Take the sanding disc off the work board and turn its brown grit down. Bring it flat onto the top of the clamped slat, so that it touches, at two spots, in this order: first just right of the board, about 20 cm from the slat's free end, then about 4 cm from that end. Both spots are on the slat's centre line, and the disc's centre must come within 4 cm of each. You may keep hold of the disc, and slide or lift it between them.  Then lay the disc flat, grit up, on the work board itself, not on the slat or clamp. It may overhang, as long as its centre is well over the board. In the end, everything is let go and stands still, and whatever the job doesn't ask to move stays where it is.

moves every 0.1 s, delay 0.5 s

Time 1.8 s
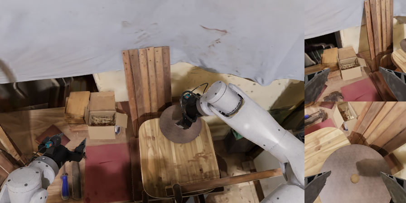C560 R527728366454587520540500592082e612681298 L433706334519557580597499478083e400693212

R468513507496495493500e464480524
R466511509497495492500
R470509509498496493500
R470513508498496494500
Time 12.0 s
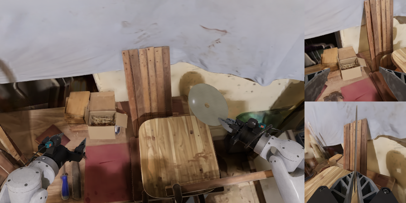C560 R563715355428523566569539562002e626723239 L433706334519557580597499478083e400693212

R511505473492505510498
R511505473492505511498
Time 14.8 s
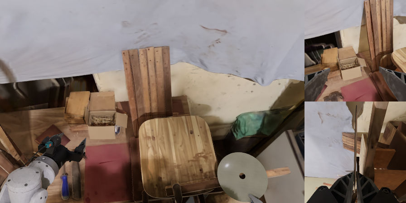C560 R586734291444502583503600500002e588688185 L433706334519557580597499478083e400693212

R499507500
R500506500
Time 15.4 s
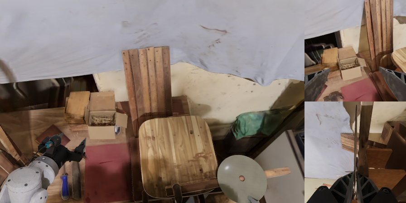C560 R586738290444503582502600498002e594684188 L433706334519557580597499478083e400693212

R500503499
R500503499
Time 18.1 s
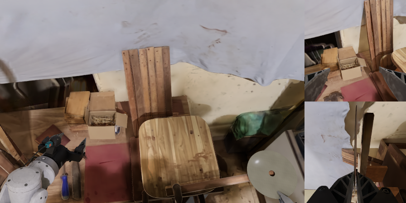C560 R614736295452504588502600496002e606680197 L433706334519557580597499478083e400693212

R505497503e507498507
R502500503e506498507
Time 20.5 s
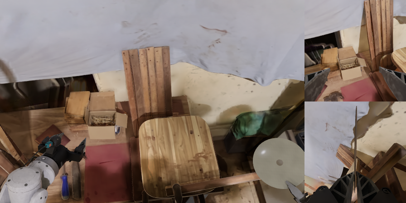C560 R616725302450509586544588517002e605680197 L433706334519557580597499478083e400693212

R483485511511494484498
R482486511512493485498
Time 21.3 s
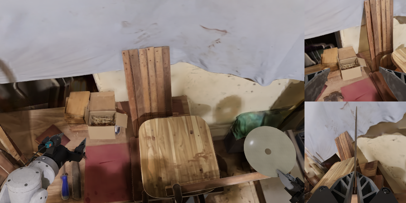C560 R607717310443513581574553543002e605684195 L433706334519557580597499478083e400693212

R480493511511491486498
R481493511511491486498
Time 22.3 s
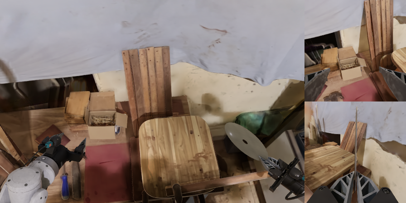C560 R593715321434521573572489568002e613691202 L433706334519557580597499478083e400693212

R481499509512490487498
R481499509512490487498
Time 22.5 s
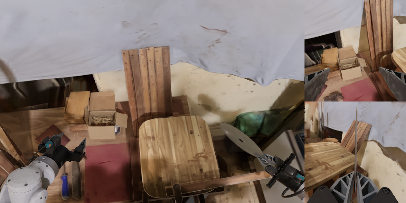C560 R589715324432522570565473571002e615693204 L433706334519557580597499478083e400693212

R482499509513490488498
R482500508513490488498
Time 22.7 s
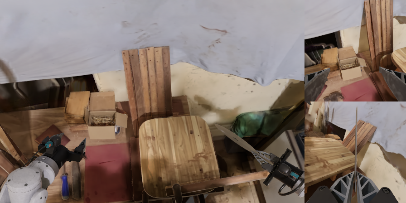C560 R587715327431523568557460572002e618694207 L433706334519557580597499478083e400693212

R482503509512490488498
R482503509513490488498
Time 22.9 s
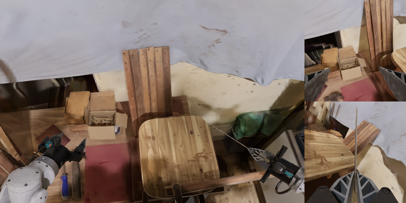C560 R584716328429525566548449571002e620695210 L433706334519557580597499478083e400693212

R482504508513490489498
R483504508513490489498
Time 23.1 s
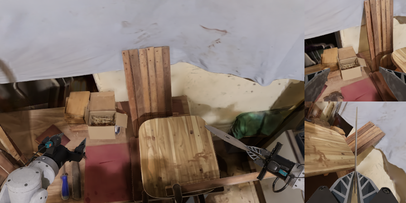C560 R581716331428526564538438569002e622696213 L433706334519557580597499478083e400693212

R484505508513490489498
R483504509513490489498
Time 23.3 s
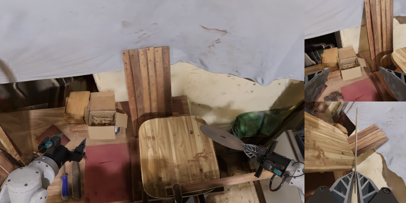C560 R579717332427527562531431566002e623696215 L433706334519557580597499478083e400693212

R483505509513490489498
R483504508513490489498
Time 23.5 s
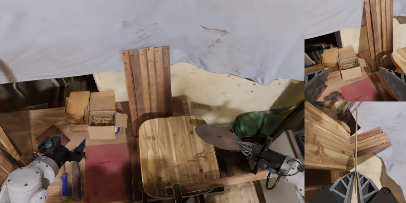C560 R575719335425529560517421559002e625697219 L433706334519557580597499478083e400693212

R484505508513490489498
R484506507512490491498
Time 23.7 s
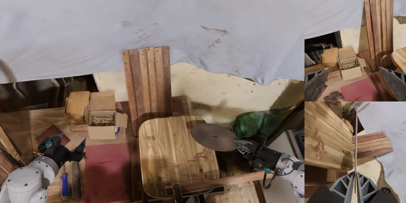C560 R573720337424530558507415552002e626698222 L433706334519557580597499478083e400693212

R486507506510491493498
R489506505508493494498
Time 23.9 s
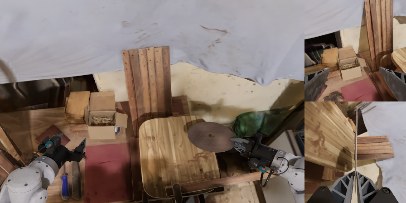C560 R571721338423531556499411546002e628699225 L433706334519557580597499478083e400693212

R493502503504496497498
R495502501502498498498
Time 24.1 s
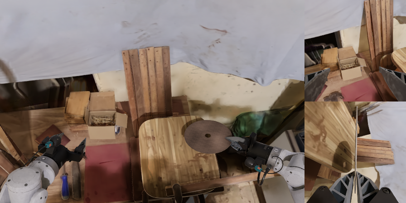C560 R568723340422532554488408537002e629700229 L433706334519557580597499478083e400693212

R496504501502498498498
R495505500
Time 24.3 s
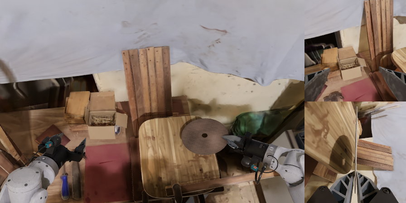C560 R565725342421533552478406527002e630700233 L433706334519557580597499478083e400693212

R495504500501498499498
R496504501502498499498
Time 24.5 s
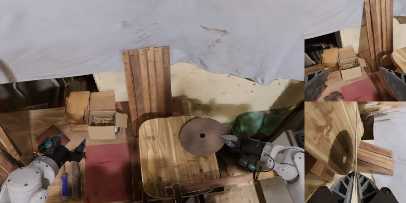C560 R564726343420533550475406523002e630700234 L433706334519557580597499478083e400693212

R497503501
R497504500501498499498
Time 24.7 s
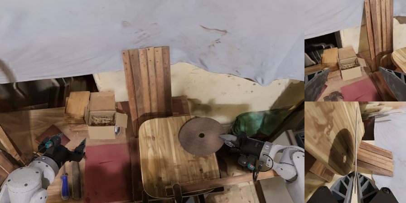C560 R564727344421534550473406521002e630701235 L433706334519557580597499478083e400693212

R497502500
R497499499
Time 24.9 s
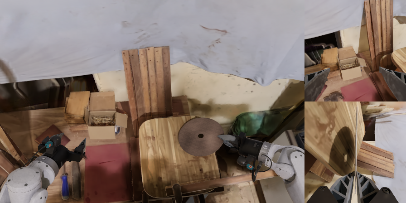C560 R563728344420534550473406521002e631701236 L433706334519557580597499478083e400693212

R498499499
R498499499
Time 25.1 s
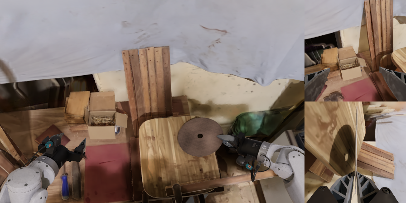C560 R563729344420534550472406519002e631701237 L433706334519557580597499478083e400693212

R498499499
R498499499
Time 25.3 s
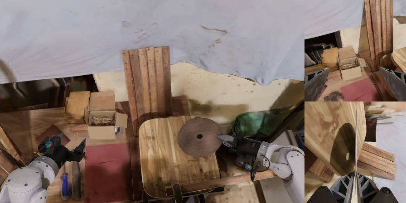C560 R563730344420534549471406518002e631701237 L433706334519557580597499478083e400693212

R499499499
hold
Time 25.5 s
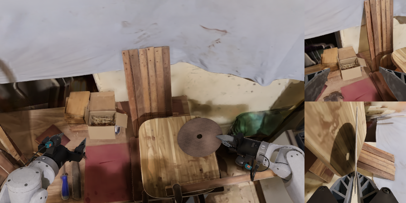C560 R563730344420534549471406518002e631701237 L433706334519557580597499478083e400693212

hold
R499501500500500500540
R499503500500500500540
R500507500500500500540
R501511500500500500540
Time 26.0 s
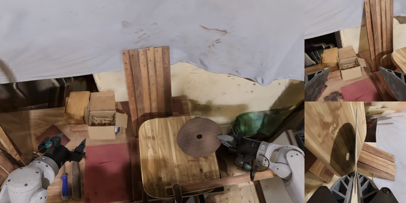C560 R562730344420534549471406518002e631701237 L433706334519557580597499478083e400693212

R501512500500501500537
R501513500500501500522
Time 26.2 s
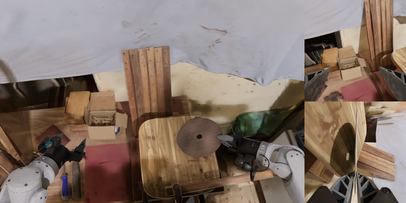C560 R562730344420534549471406518007e631701237 L433706334519557580597499478083e400693212

R501512500499500500507
R501511500
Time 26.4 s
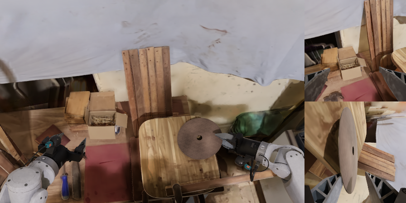C560 R562731344420534549471406518038e631701237 L433706334519557580597499478083e400693212

R502506500
R503503500
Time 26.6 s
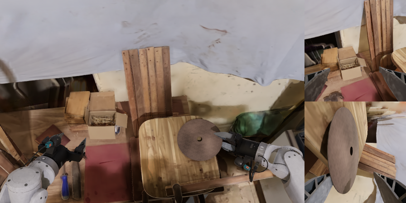C560 R562733344420534549471406517075e631701238 L433706334519557580597499478083e400693212

R516499502
R528496503
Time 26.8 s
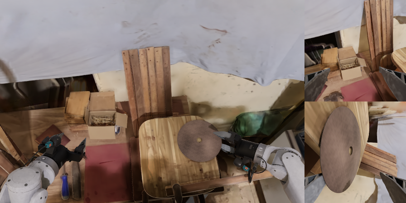C560 R562735344420534549471406517081e631701238 L433706334519557580597499478083e400693212

R530481503500504498500
R526469501499506496500
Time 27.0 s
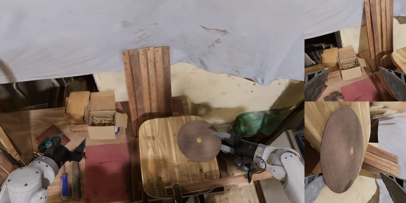C560 R562736344420534549471406518081e631701238 L433706334519557580597499478083e400693212

R517463498499505496500
R512465496498505495500
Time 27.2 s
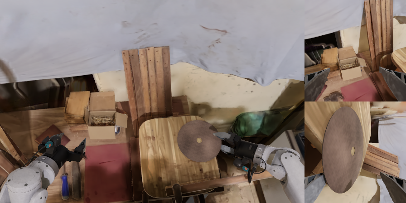C560 R563736344419534548471406518081e631701238 L433706334519557580597499478083e400693212

R506480497499503497500
R503493499
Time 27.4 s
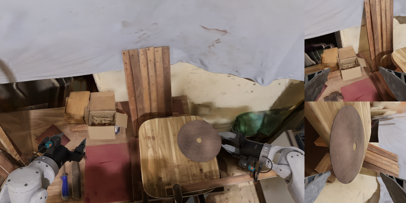C560 R568735344420535548471406519081e631701237 L433706334519557580597499478083e400693212

R502502500
hold
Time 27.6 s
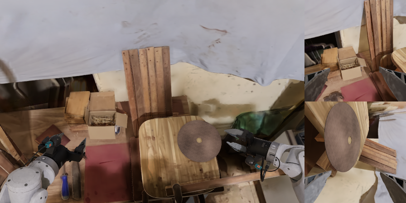C560 R572728344423537551469407521081e630701234 L433706334519557580597499478083e400693212

hold
hold
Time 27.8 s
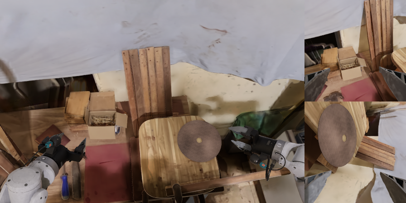C560 R574721343425540553467409523081e630700233 L433706334519557580597499478083e400693212

hold
hold
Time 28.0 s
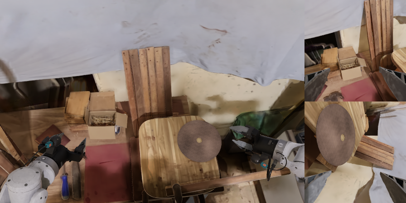C560 R574721343425540553467409523081e630700232 L433706334519557580597499478083e400693212

hold
hold
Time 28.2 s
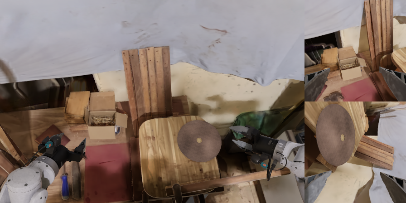C560 R574721343425540553467409523081e630700232 L433706334519557580597499478083e400693212

hold
hold
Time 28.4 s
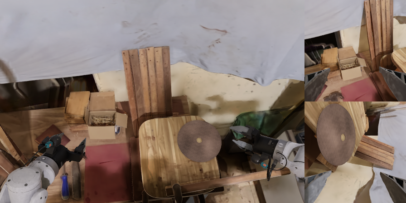C560 R575721343425541553467409523081e630700232 L433706334519557580597499478083e400693212

hold
hold
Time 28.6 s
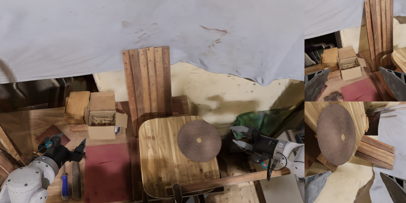C560 R575721343426541553467409523081e630700232 L433706334519557580597499478083e400693212

hold
hold
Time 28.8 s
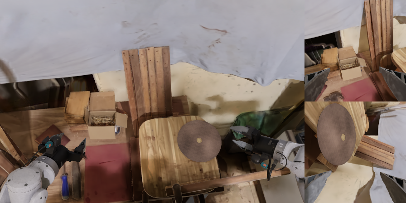C560 R575721343426541553467409523081e630700232 L433706334519557580597499478083e400693212

hold
hold
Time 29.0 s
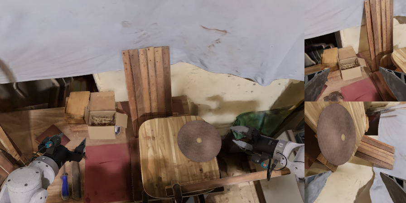C560 R575721343426541553467409523081e630700232 L433706334519557580597499478083e400693212

done
